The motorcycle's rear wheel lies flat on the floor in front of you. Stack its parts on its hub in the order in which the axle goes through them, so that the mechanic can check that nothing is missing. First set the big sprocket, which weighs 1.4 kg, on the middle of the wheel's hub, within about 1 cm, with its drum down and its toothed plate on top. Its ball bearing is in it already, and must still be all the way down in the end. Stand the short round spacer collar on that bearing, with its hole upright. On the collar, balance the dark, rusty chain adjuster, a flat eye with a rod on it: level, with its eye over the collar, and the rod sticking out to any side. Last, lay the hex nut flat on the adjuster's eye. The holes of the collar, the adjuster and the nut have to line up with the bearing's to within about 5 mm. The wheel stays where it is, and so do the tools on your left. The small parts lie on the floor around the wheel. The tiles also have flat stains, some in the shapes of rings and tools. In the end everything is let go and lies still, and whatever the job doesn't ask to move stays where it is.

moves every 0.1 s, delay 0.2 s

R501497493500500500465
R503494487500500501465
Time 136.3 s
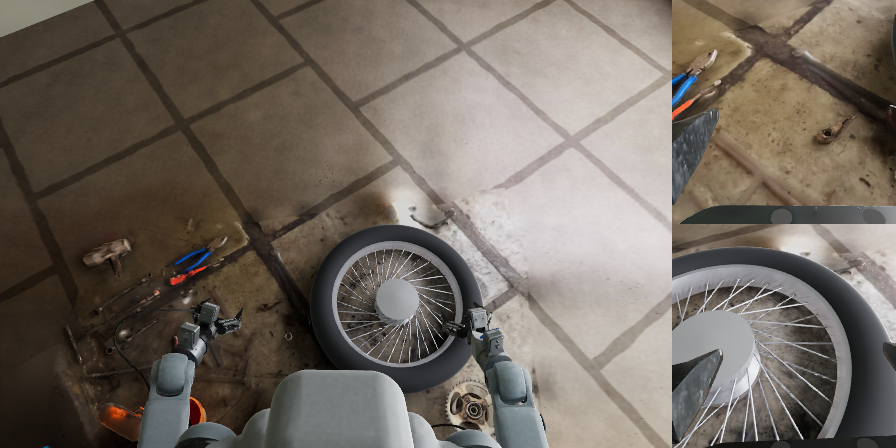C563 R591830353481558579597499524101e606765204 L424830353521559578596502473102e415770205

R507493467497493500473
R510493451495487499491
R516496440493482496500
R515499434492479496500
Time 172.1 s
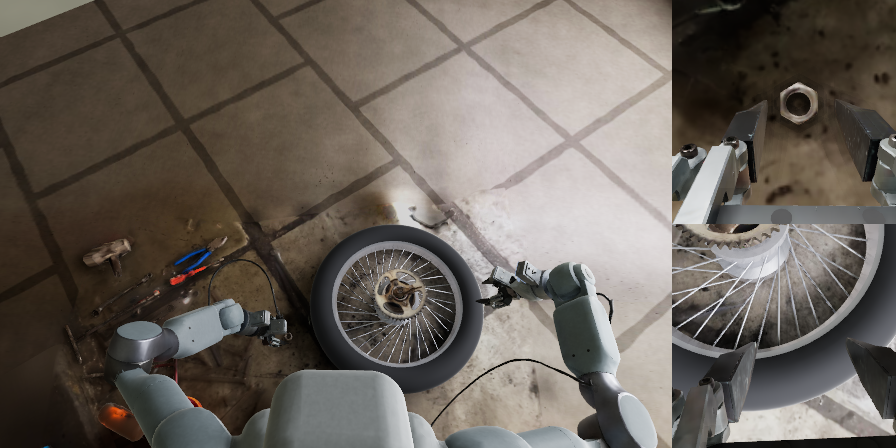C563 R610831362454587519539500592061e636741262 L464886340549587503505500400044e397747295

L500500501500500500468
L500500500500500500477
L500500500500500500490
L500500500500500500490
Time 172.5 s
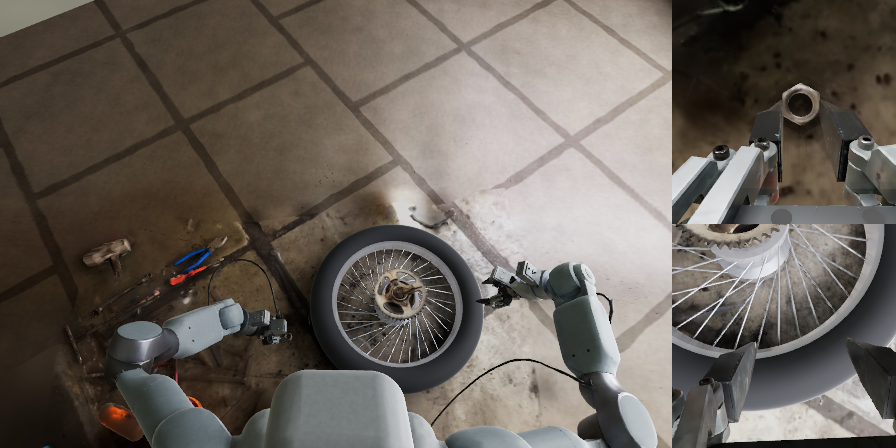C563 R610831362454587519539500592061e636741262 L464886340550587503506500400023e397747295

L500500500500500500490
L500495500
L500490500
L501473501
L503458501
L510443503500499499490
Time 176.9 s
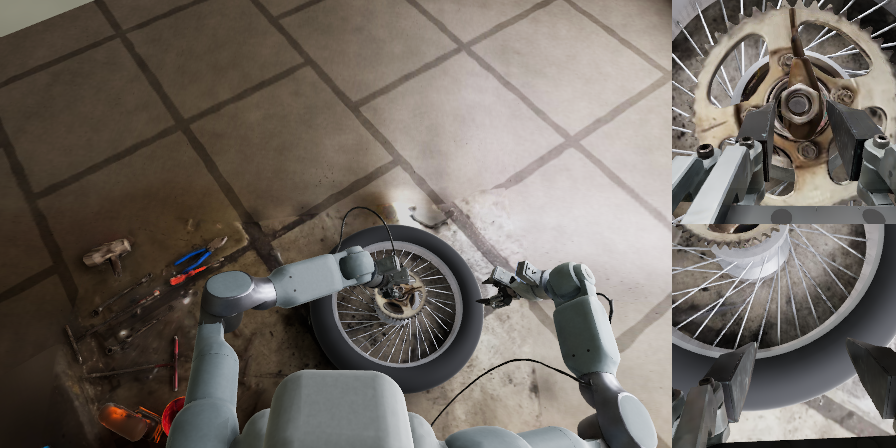C563 R610831362454587519539500592061e636741262 L554844367549587508517500401035e443742322

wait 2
L500495500
L500490500
L501485500
L501483500
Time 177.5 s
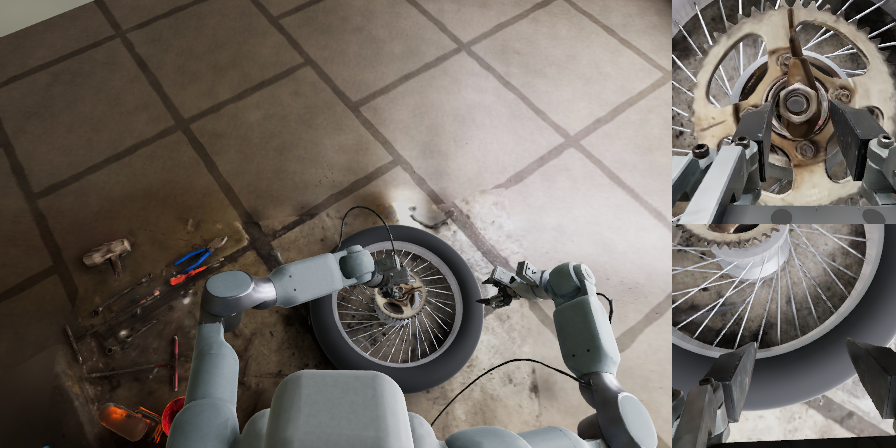C563 R610831362454587519539500592061e636741262 L554843367549587508517499401036e443741323

L500473499e493479508
L499463499e490471510
L489453499502501501514
L481448496501501500514
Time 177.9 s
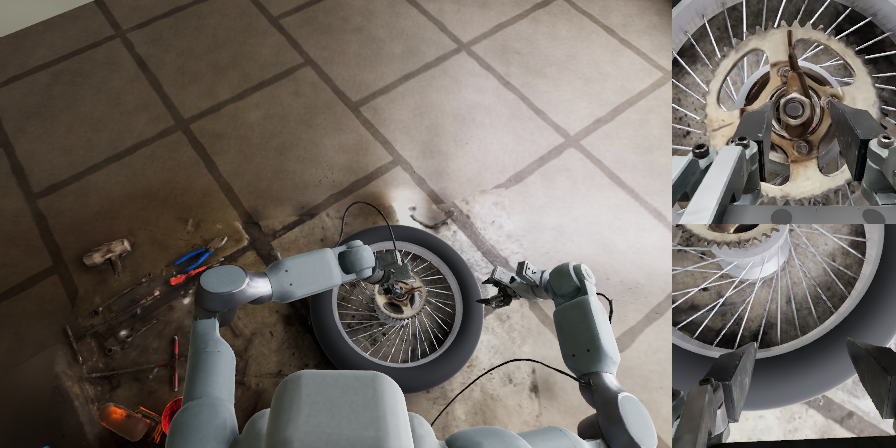C563 R610831362454587519539500592061e636741262 L554834367550586508518499402036e439736324

L473467494500501499510
L467489492e468477498
L474506491e481480500
L486509496
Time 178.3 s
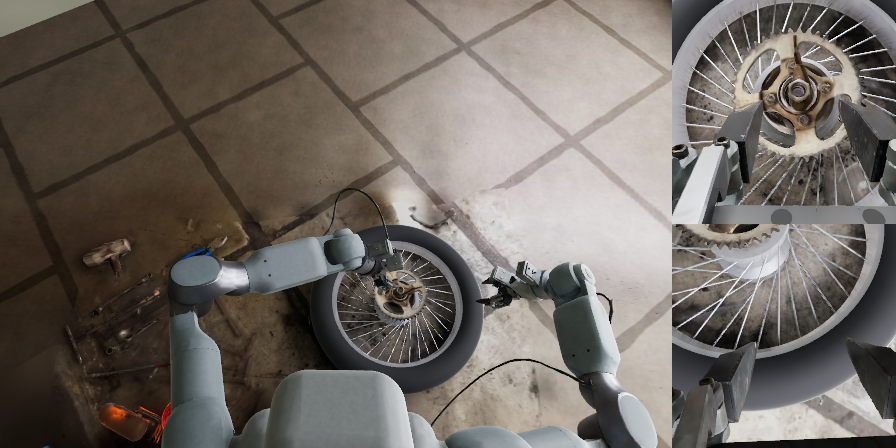C563 R610831362454587519539500592061e636741262 L545818367550586509518500402050e429726326

L496507496
L498503498
L500501498
L500501498
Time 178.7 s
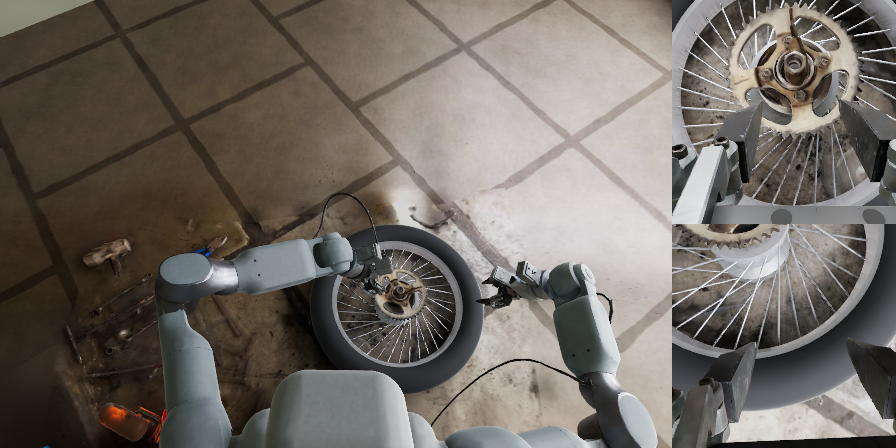C563 R610831362454587519539500592061e636741262 L540821365549587508517500402050e425722325

L500501498
hold
hold
hold
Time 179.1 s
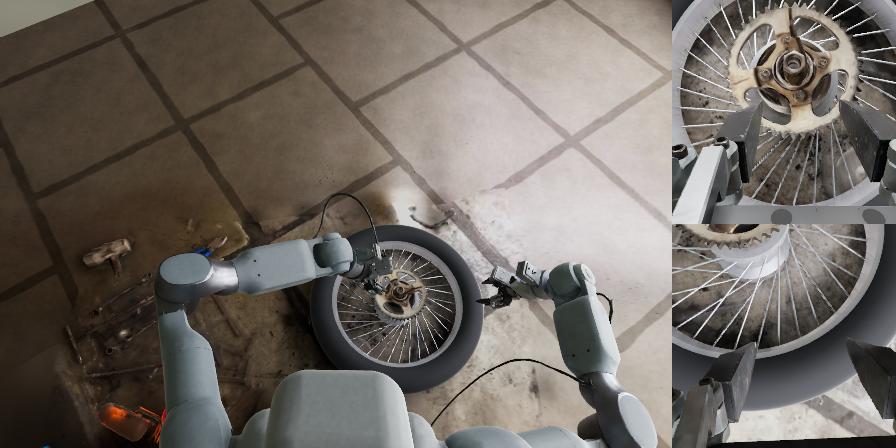C563 R610831362454587519539500592061e636741262 L540821365549587508517500401050e425722325

hold
hold
hold
hold
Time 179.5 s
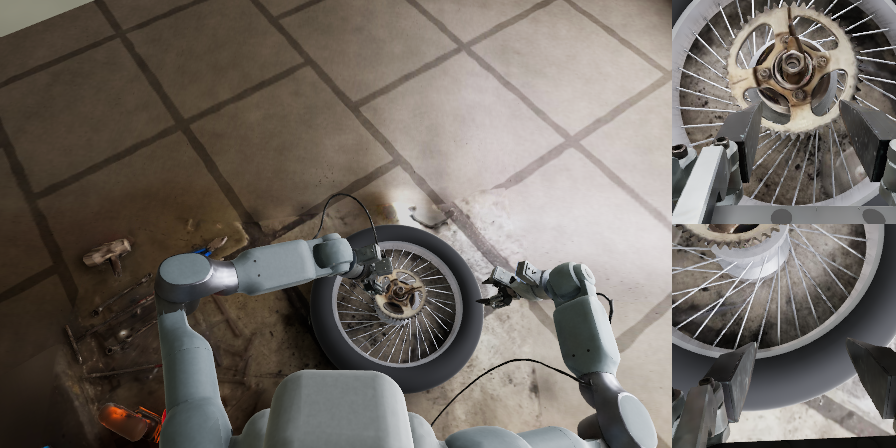C563 R610831362454587519539500592061e636741262 L540821365549587508517500401050e425722325

hold
hold
hold
hold
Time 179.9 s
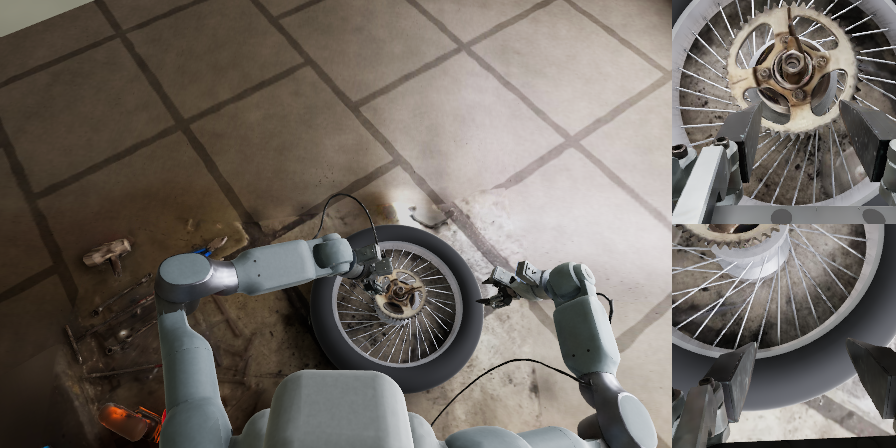C563 R610831362454587519539500592061e636741262 L540821365549587508517500401050e425722325

done
